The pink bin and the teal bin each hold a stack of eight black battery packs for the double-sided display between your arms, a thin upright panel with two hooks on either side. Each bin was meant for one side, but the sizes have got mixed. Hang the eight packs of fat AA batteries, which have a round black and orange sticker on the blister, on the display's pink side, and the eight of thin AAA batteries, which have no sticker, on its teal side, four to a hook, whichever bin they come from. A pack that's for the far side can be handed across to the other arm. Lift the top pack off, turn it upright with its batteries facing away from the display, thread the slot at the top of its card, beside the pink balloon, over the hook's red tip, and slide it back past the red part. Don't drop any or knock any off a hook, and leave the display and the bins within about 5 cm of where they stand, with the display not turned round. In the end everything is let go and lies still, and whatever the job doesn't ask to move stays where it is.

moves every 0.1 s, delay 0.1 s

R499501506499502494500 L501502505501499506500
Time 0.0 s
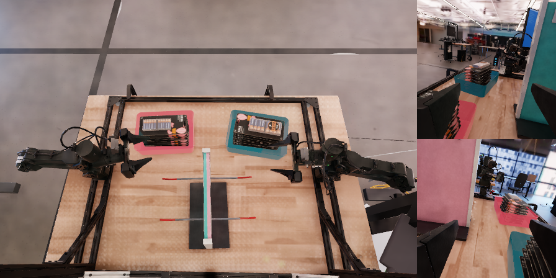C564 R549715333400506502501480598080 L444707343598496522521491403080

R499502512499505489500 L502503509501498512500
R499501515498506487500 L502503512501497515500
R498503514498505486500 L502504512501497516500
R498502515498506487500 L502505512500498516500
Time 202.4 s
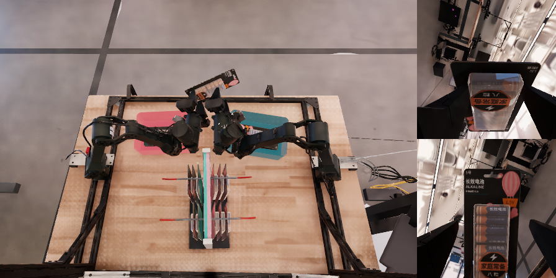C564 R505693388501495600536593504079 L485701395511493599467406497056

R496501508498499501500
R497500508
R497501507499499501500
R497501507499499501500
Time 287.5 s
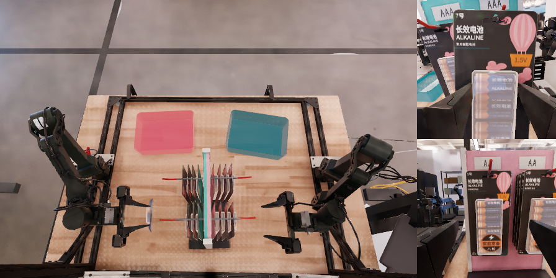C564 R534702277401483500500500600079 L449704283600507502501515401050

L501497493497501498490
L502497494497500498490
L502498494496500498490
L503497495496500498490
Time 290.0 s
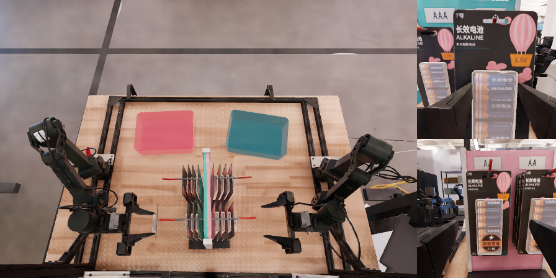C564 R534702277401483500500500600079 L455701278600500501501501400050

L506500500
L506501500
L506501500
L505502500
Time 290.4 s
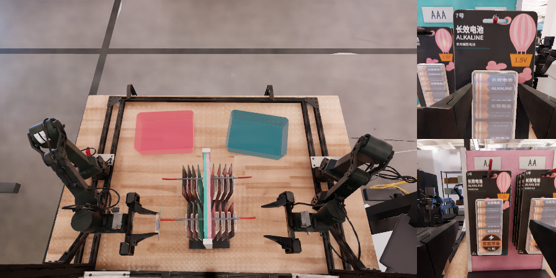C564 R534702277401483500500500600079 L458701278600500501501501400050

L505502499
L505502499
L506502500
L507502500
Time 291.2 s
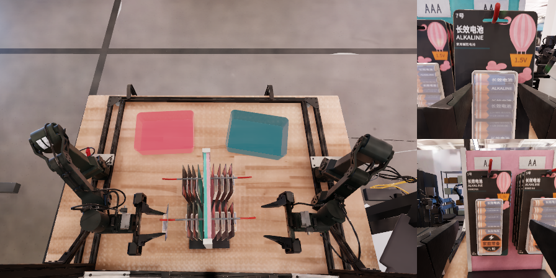C564 R534702277401483500500500600079 L463702278600499501501501400050

L507501500501501497490
L509502500500500496490
L509501500500500495490
L508500499501500496490
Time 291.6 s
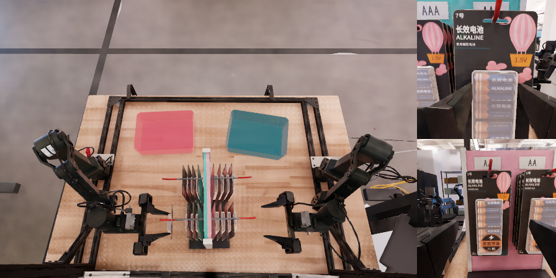C564 R534702277401483500500500600079 L466703278600494501501501400050

L508500499500500497490
L507501500500500497490
L506501500
L504501500500500498490
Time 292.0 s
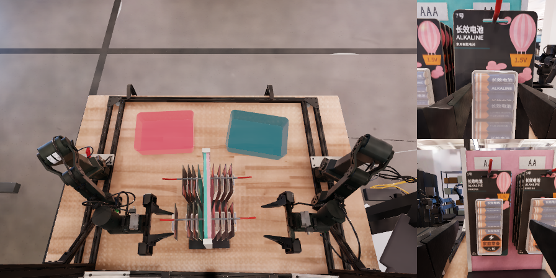C564 R534702277401483500500500600079 L470703278599488501501501400050

L504500500
L504500500500500498490
L505500499501501498490
L505500500501501498490
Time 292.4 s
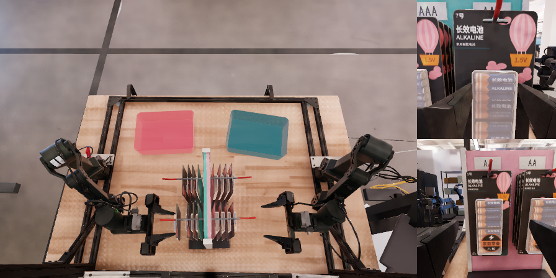C564 R534702277401483500500500600079 L471703278599486501501501400050

L505500500500500498490
L505500500500500498490
L505500500
L504501500500500499490
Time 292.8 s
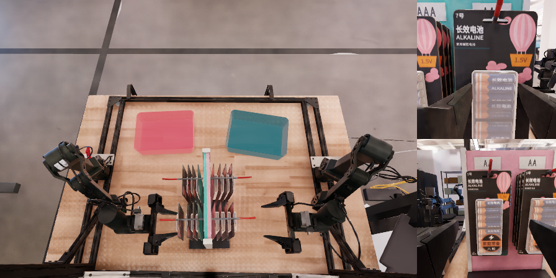C564 R534702277401483500500500600079 L473703278599483501501501400050

L505500499
L505500499500500499490
L505500500
L502501500
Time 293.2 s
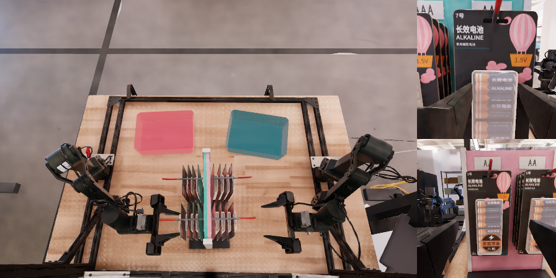C564 R534702277401483500500500600079 L475703278598482501501501400050

hold
hold
hold
L500500500500500499530
L500501500501500500530
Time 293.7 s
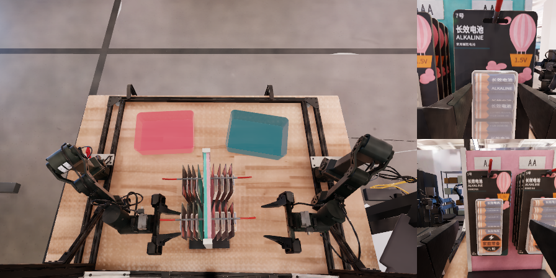C564 R534702277401483500500500600079 L476703278598482501501501400051

L500500499500500500526
L500501500500500500507
hold
hold
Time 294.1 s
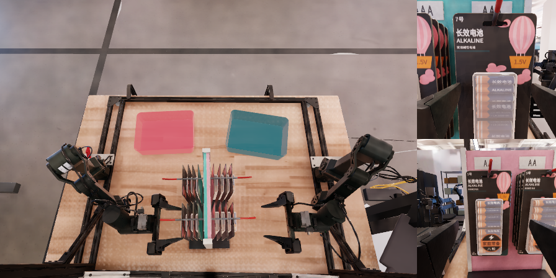C564 R534702277401483500500500600079 L476703278598481501501501400079

hold
L495500500
L490500500
L488500500
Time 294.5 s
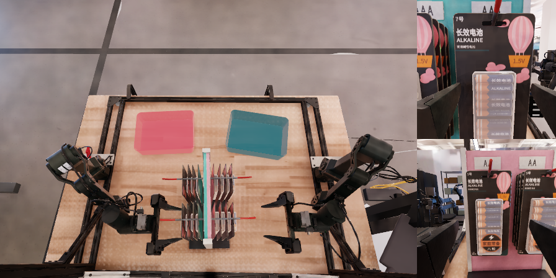C564 R534702277401483500500500600079 L475703278598482501501501400079

L488500500500500501500
L487500500
L487500500
L487500500
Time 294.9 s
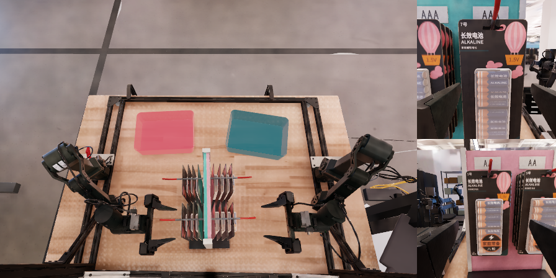C564 R534702277401483500500500600079 L470703278598483501501502400079

L488499500500500501500
L492499500
L493499500
L491500500
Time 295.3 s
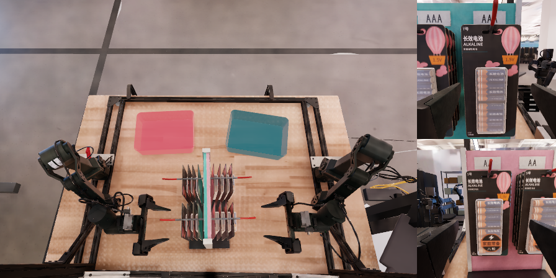C564 R534702277401483500500500600079 L465703277599483500500502400079

L491500500500500501500
L492499501
L493499500
L493500499
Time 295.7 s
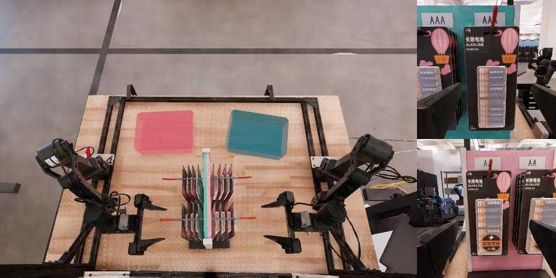C564 R534702277401483500500500600079 L462703278599484500501502400079

L494500500
L495500501500499501500
L495499500
L495500500
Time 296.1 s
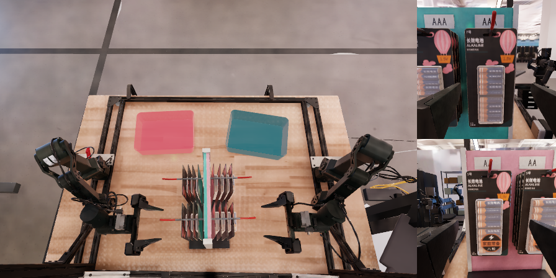C564 R534702277401483500500500600079 L460703277599485500501502400079

L495500500
L495499500
L496499500
L496499500
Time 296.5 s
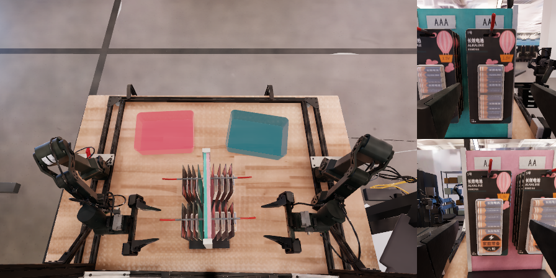C564 R534702277401483500500500600079 L458703277599485501501502400079

L495500501
L495500500500500501500
L495500500
L495500500
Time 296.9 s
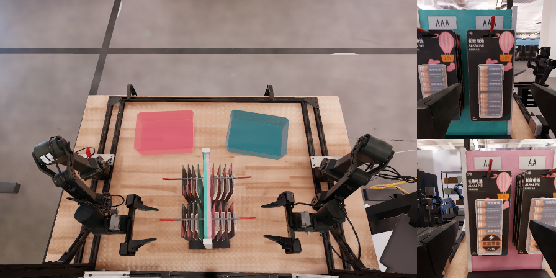C564 R534702277401483500500500600079 L456703277599486501501502400079

L496499501
hold
hold
hold
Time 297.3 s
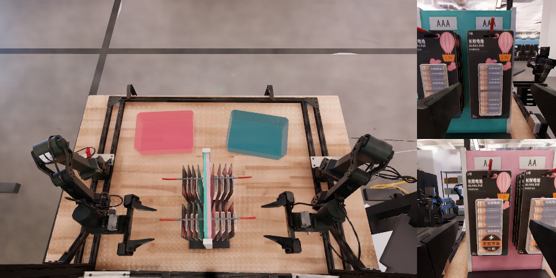C564 R534702277401483500500500600079 L454703277599486501501502400079

hold
hold
hold
hold
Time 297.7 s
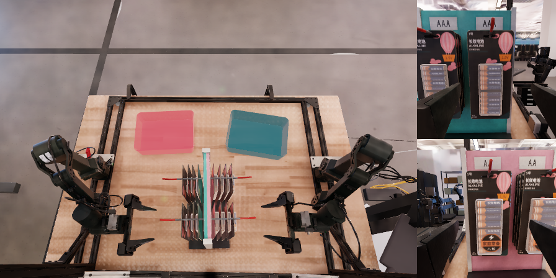C564 R534702277401483500500500600079 L454703277599486501501502400079

hold
hold
hold
hold
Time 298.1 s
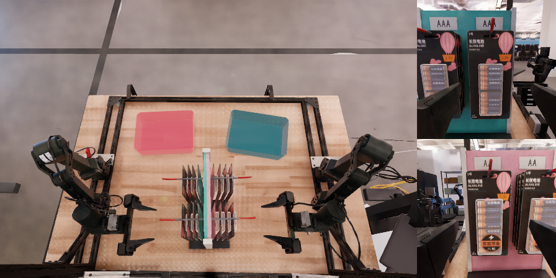C564 R534702277401483500500500600079 L454703277599486501501502400079

hold
hold
hold
hold
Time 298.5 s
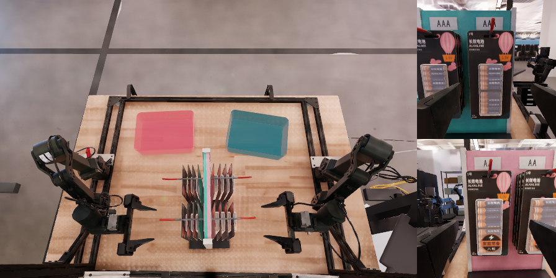C564 R534702277401483500500500600079 L454703277599486501501502400079

done
